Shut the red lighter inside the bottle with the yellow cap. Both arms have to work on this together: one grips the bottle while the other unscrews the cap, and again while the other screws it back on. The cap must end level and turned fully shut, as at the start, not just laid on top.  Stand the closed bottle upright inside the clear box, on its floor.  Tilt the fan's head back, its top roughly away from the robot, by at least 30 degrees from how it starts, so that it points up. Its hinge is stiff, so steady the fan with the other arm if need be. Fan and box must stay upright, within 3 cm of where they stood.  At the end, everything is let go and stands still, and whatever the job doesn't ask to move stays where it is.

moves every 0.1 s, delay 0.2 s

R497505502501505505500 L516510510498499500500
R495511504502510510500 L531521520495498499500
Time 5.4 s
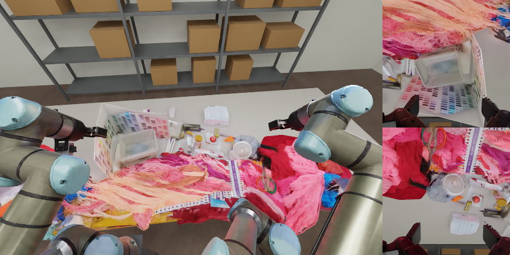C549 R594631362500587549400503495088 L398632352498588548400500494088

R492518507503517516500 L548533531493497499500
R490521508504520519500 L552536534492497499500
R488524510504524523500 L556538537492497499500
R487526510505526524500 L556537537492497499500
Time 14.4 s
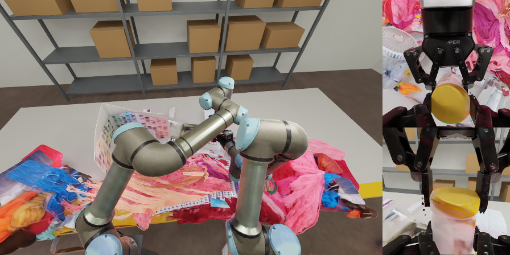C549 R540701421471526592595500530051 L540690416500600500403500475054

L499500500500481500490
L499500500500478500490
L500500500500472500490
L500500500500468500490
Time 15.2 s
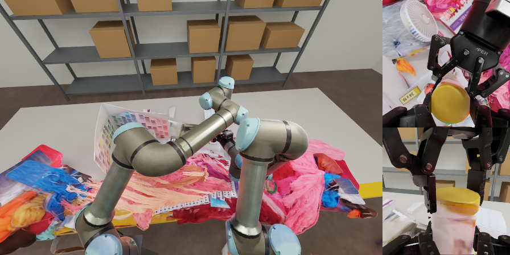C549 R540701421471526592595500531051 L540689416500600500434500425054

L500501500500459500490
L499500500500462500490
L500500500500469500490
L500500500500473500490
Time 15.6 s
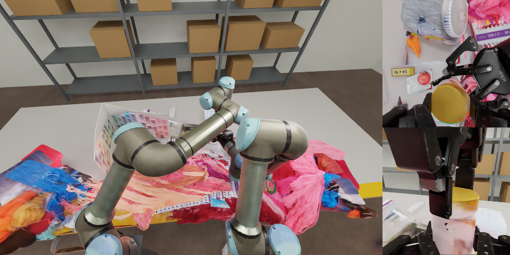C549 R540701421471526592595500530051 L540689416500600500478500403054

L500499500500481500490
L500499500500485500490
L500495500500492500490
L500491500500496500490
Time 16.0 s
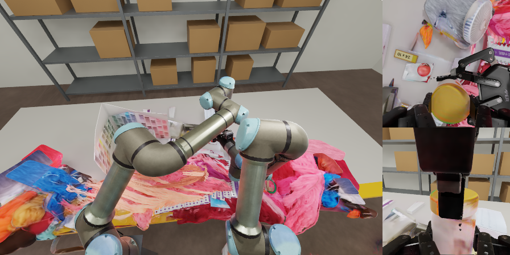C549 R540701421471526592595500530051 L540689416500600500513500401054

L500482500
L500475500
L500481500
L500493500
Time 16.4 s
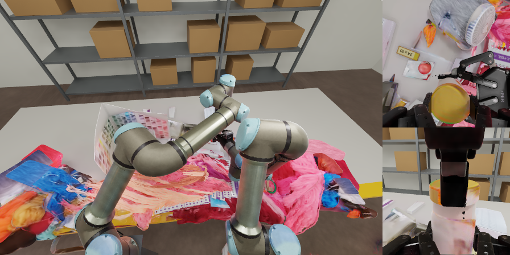C549 R540701421471526592595500530051 L540685416500600500521500402054

hold
hold
R504498498498501506490
R509496496497502513490
R516493492496504522490 L486503509
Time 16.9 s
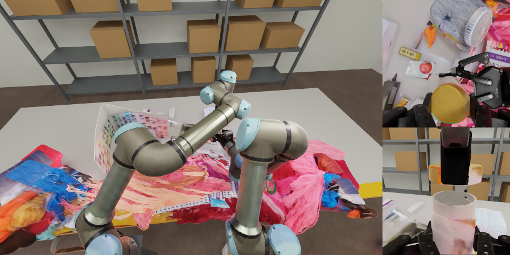C549 R540701421471526592595500530051 L540681416500600500521500402054

R519491491495505526490 L472505519
R524489488493506531490 L453507532
R526487488493507534490 L445506538
R525487488494507533490 L443518540
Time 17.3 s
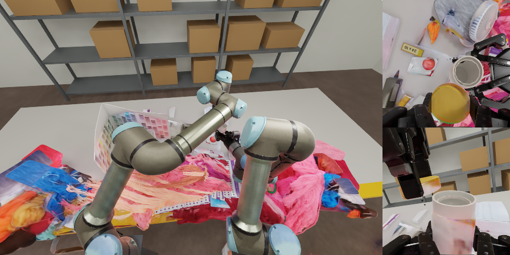C549 R545698418468523592593528525051 L534684420500600500521500402054

R523489489494507531490 L447529537
R518491491495505524490 L468551522
R515492493496504520490 L487567509
R508496496498502511490 L501576500
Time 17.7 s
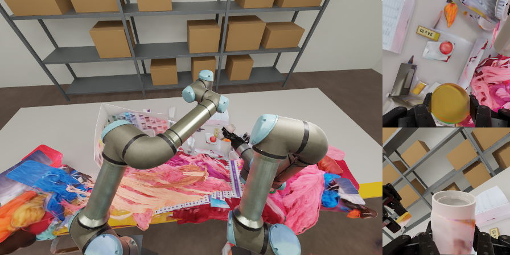C549 R554694414468519593575565513051 L515692433500600500521500402054

R504498498499501505490 L503577499
L503576498
L503577498
L503575499
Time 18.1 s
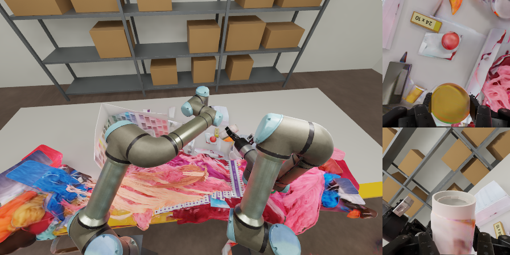C549 R557692413468517593566574509051 L513719434500600500521500402054

L504574499
L503560499
L502549498
L501532499
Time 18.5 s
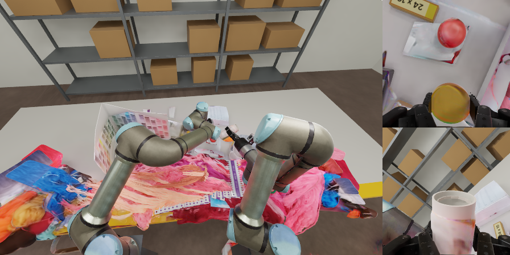C549 R557692413468517593566574509051 L514746434500600500521500402054

L501525499
L501514500
L501510500
L500504499
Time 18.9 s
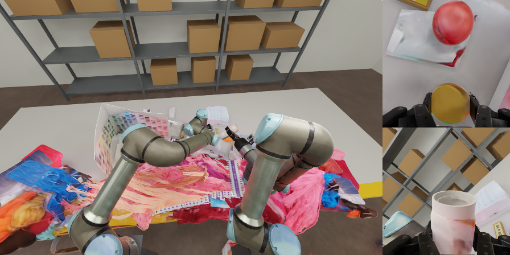C549 R557692413468517593566574509051 L515758434500600500521500402054

hold
hold
hold
L501499500500500500519
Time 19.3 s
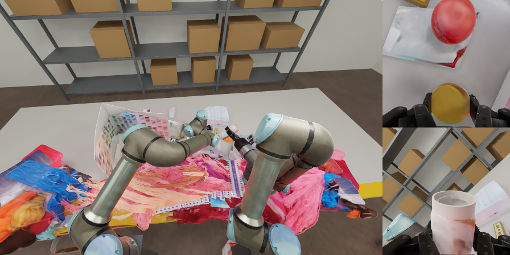C549 R557692413468517593566574509051 L515760434500600500521500402054

L501499500500500500519
L500485500500501500519
L500471500500501500515
L498452500500507500500
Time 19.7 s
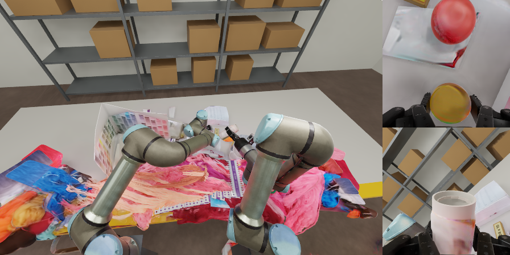C549 R557692413468517593566574509051 L515760434500600500521500402058

L496443500500513500500
L487445497501523499466
L479452496502529499466
L467470492502537498466
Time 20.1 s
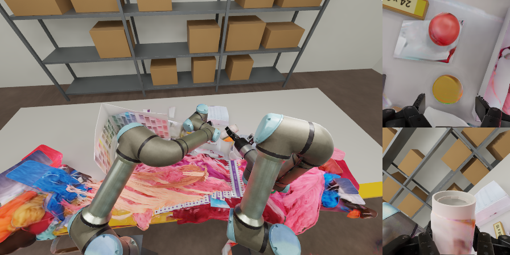C549 R557692413468517593566574509051 L513744433499600499509500400073

L462480491503541498481
L454491489503546497500
L451492489504548497500
L452495489503546497500
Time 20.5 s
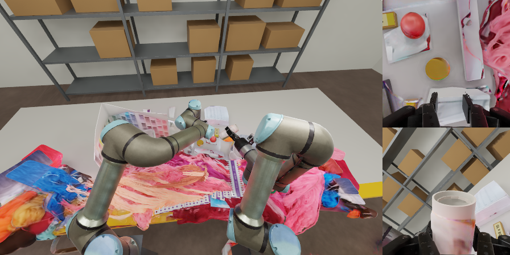C549 R557692413468517593566574509051 L502734430502600502463502407039

L457495489503543497500
L464500491503536497500
L467504492503532498500
L475518493502522499500
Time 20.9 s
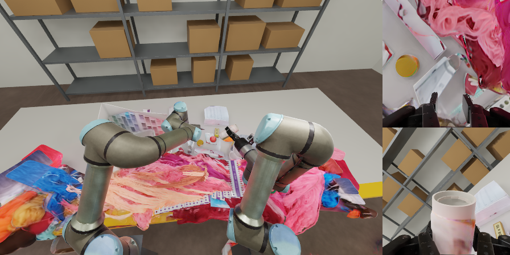C549 R557692413468517593566574509051 L485733425507600503419507442039

L481530492501517499500
L490539494501508499500
L493541495500503500500
L498525498
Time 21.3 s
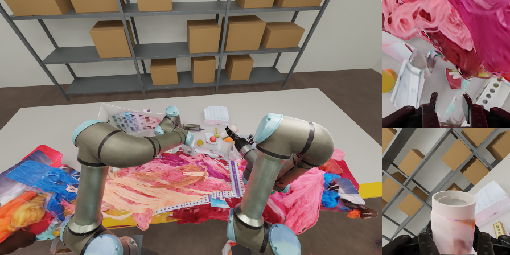C549 R557692413468517593566574509051 L477741422510599503406510468039

L499511499
hold
hold
L501510500
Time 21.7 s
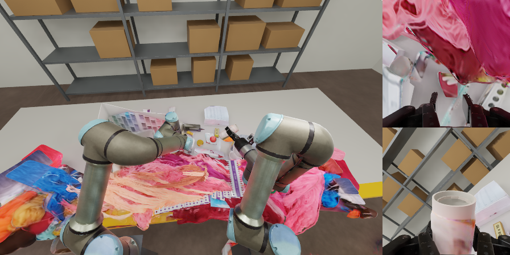C549 R557692413468517593566574509051 L475749421509600503406510469039

L502521500
L503525500
L502522500
L501514500
L501510500
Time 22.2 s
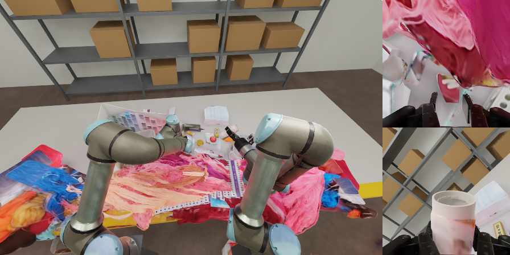C549 R557692413468517593566574509051 L476755421509600503406510469039

L501504500
L500502500
L500500500500499500462
L500500500500499500462
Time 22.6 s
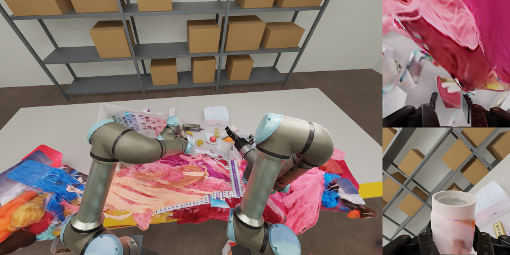C549 R557692413468517593566574509051 L476759421509600503406510469039

L500500500500499500463
L500500500500500500475
L500500500500500500475
L500500500500500500475
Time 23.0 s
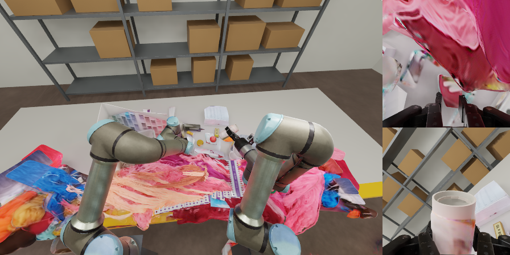C549 R557692413468517593566574509051 L476759421509600503406510468026

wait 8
L499499504
L499499508
L498497511
L498497511
L498497507
L500499503
hold
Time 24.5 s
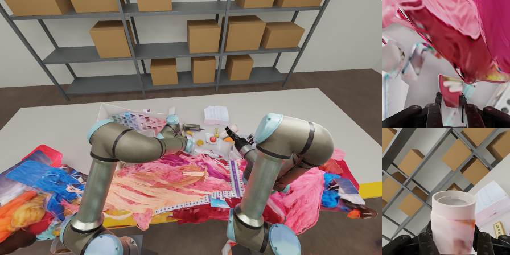C549 R557692413468517593566574509051 L476758424509600503406510468026

hold
L500484499
L499468498
L501450498500502500490
L504447497500505501490
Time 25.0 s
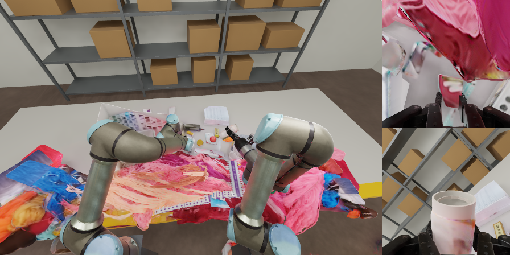C549 R557692413468517593566574509051 L476755424509600503406510468026

L513438497500513504490
L521431497500520507490
L532428496502526507490
L539431495504528504490
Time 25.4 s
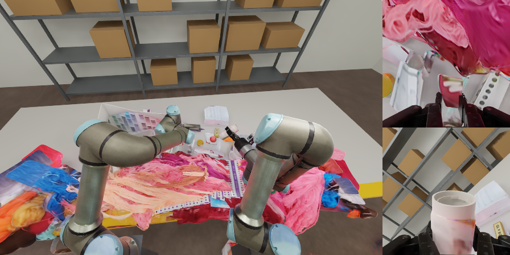C549 R557692413468517593566574509051 L478736423506600501403506477026

L547436493506530500490
L550438494507531498490
L553440493507531498490
L553440494508531497490
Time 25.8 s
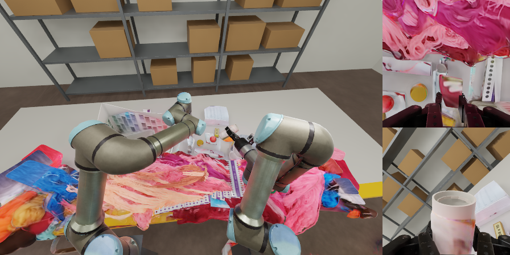C549 R557692413468517593566574509051 L493711421503600505401502513026

L555441493508531496490
L555443492508531495490
L561448490509531492490
L564453489510531489490
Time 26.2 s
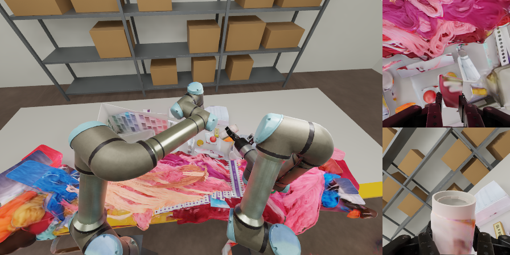C549 R557692413468517593566574509051 L512691419510599512414502551026

L570461489511531485490
L573466488511530483490
L575473487511529480490
L574478486510529479490
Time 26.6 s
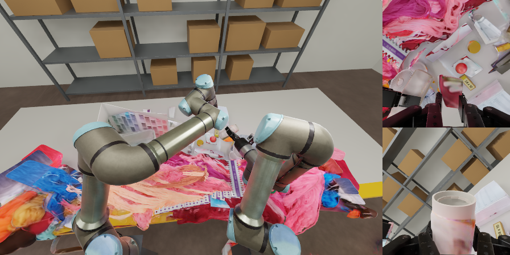C549 R557692413468517593566574509051 L533676416526595517437504578026

L566482488509526481490
L559485489508523484490
L548497493506516488490
L542508496504511491490
